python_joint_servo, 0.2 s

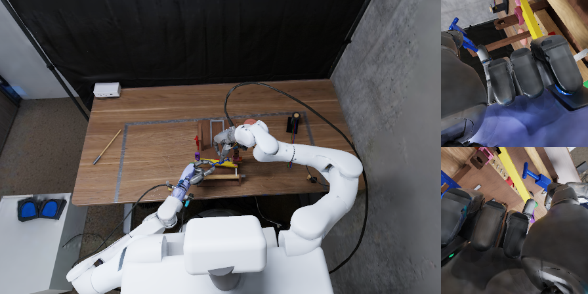R joints 13 -53 -71 -138 -7 -50 59, 423 -12 244, -31 -5 -95, -92 -22 32, 26, tips -60 -148 236, -57 -181 235, -27 -148 136, -6 -149 133, 15 -156 127. L joints 79 57 27 -133 -34 -1 24, 399 22 203, 17 -99 0, 84 14 -52, 21, tips -52 157 227, -52 187 228, -23 156 128, -5 159 123, 14 165 116. Camera -113 17 1304, 48 -2 -87, -4 -100 0
right.servo_j([0.222, -0.934, -1.235, -2.414, -0.124, -0.868, 1.037])
right.gripper.move(0.026)
right.move_thumb(-0.060, -0.148, 0.236)
right.move_index(-0.057, -0.181, 0.235)
right.move_middle(-0.027, -0.148, 0.136)
right.move_ring(-0.006, -0.149, 0.133)
right.move_little(0.015, -0.156, 0.127)
left.servo_j([1.385, 0.995, 0.478, -2.324, -0.589, -0.009, 0.417])
left.gripper.move(0.021)
left.move_thumb(-0.052, 0.157, 0.227)
left.move_index(-0.052, 0.187, 0.228)
left.move_middle(-0.023, 0.156, 0.128)
left.move_ring(-0.005, 0.159, 0.123)
left.move_little(0.014, 0.165, 0.116)

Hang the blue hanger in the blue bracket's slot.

right.servo_j([0.203, -0.944, -1.247, -2.427, -0.134, -0.869, 1.021])
right.gripper.move(0.028)
right.move_index(-0.057, -0.180, 0.235)
right.move_middle(-0.027, -0.148, 0.137)
left.gripper.move(0.000)
left.move_ring(-0.004, 0.159, 0.124)
